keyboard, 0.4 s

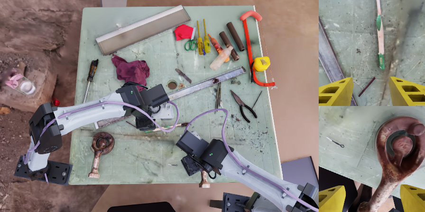R 134 948 117, -5 100 7, 88 2 47, 59. L -37 954 272, 19 98 1, 13 -1 -99, 41. Camera 1051, 0 95 32, 100 0 0

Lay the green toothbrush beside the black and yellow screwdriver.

R> d17 f1 s22 e16 l1 L> d31 f5 s4 x1
